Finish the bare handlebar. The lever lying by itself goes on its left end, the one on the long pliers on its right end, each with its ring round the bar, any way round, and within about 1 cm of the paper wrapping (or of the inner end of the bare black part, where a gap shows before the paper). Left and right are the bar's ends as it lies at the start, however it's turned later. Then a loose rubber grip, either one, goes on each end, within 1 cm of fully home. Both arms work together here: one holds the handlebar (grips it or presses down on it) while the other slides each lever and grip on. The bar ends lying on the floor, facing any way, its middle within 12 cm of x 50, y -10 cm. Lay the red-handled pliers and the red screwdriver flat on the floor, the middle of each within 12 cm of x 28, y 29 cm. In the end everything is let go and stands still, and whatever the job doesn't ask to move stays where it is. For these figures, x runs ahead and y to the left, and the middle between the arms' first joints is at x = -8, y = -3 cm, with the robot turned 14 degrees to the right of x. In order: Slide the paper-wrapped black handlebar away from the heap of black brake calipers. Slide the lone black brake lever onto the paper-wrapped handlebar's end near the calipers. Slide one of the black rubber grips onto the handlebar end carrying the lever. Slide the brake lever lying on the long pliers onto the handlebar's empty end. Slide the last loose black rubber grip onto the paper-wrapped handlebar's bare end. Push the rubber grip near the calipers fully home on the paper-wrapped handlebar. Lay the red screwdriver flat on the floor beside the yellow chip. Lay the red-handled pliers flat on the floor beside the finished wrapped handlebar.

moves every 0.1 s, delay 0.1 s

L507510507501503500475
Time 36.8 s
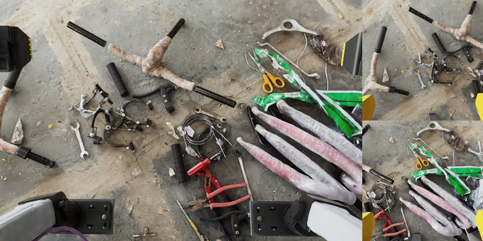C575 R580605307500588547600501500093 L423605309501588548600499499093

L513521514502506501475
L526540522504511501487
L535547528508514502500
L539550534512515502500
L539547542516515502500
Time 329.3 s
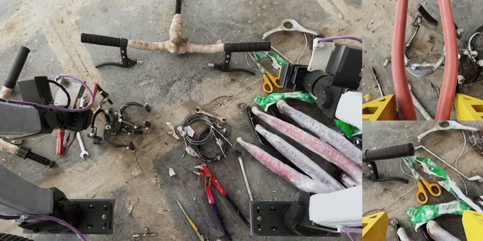C575 R579678333495577563600508498067 L421701309508591540598501478052

L431491505506495497490
L432492522506499498490
L441504535507504498490
L449513538508506498490
L474532524506507497490
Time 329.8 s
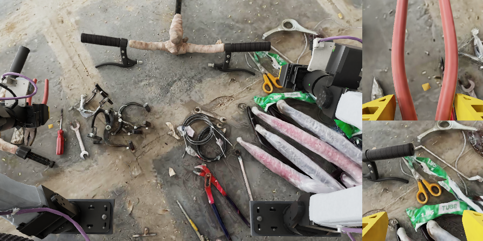C575 R579678333495577563600508498067 L387704313500590544600503494052

L491543512505506496490
L502542508506506497490
L501536512508506499490
L493520519511505501490
L488509525512504503490
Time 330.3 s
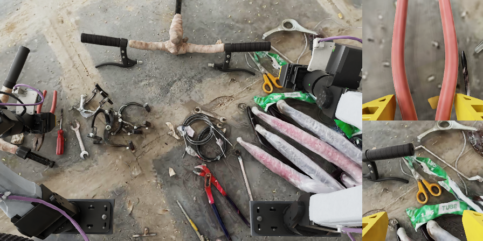C575 R579678333495577563600508498067 L388724310507592538600496492052

L488502525512504503490
L491502522511503502490
L495501517509503500490
L497501514507503499490
L497501514506503499490
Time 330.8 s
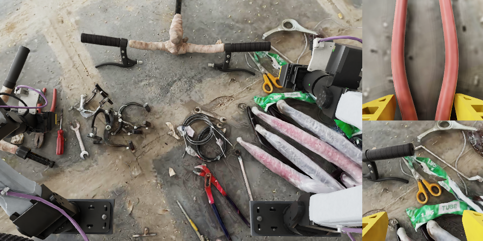C575 R579678333495577563600508498067 L386728313504590543600500492052

L497501514506503499490
L497501513506503500490
L498501512506503500490
L498501511505503500490
L498501511505503500490
L498501511505503500490
L499501511505503500490
L499500505502502500514
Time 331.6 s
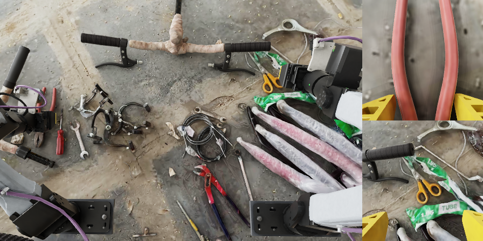C575 R579678333495577563600508498067 L385728314504590544600499492052

L500499500500500500514
L499487493500500500513
L500475487
L500450476
L495428471
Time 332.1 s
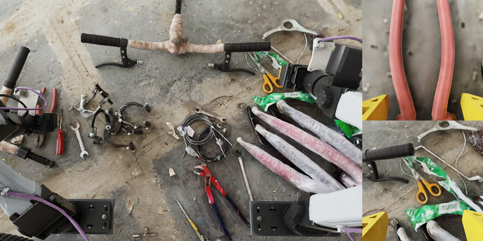C575 R579678333495577563600508498067 L386725310503590543600500493065

L495418468
L501423466500504498500
L513447468497505494500
L522467471496505490500
L526487478496505489500
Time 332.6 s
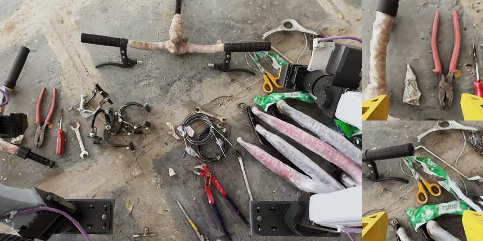C575 R579678333495577563600508498067 L377697303494588547599509496065

L525495484497505490500
L520496490499504492500
L516494494500504493500
L514493496501503494500
L513492497502503495500
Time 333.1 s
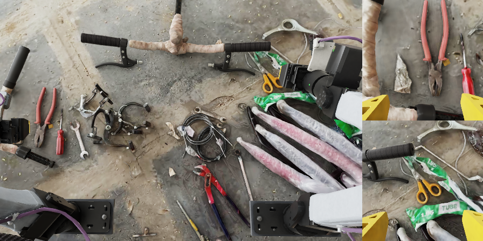C575 R579678333495577563600508498067 L380696299500590543600503494065

L510493498502502496500
L507496498501502497500
L505499498
L503501498
hold
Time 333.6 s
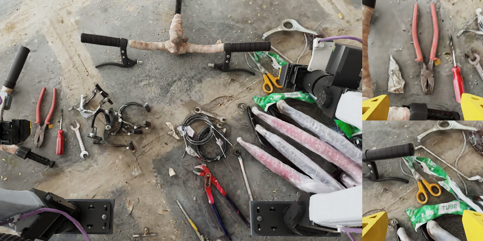C575 R579678333495577563600508498067 L383695298505590544600499491065

hold
hold
hold
hold
hold
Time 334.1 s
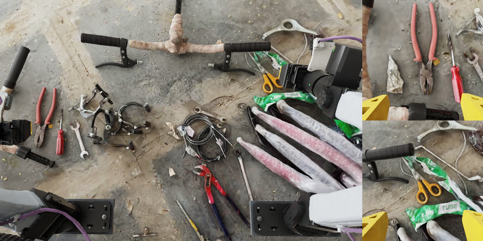C575 R579678333495577563600508498067 L383695298505590544600499491065

hold
hold
hold
hold
hold
